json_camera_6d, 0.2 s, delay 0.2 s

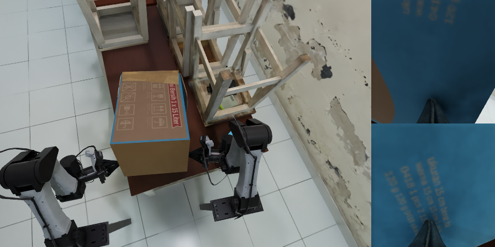R 18 144 909, -99 -3 14, 13 -59 80, 0. L -292 173 862, 87 -29 39, 48 53 -69, 0. Camera 1065, 7 -39 -92
{"right": {"position": [0.018, 0.144, 0.909], "rotation": [-0.064, -0.806, -0.588, 0.132, -0.591, 0.796], "gripper": 0.000}, "left": {"position": [-0.292, 0.173, 0.862], "rotation": [0.002, -0.795, -0.607, 0.485, 0.532, -0.695], "gripper": 0.000}}

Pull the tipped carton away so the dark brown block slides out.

{"right": {"position": [0.006, 0.126, 0.839], "rotation": [-0.050, -0.846, -0.531, -0.061, -0.528, 0.847], "gripper": 0.000}, "left": {"position": [-0.264, 0.153, 0.798], "rotation": [-0.036, -0.838, -0.544, 0.314, 0.507, -0.802], "gripper": 0.000}}
